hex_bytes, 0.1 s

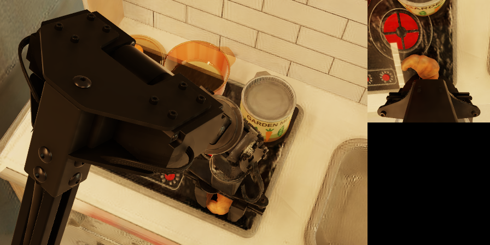R 45 664 260, 0 100 0, 87 0 -49, 28. Camera 681, 0 88 48, 100 0 0

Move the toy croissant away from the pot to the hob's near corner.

7F47FB80280080080029C
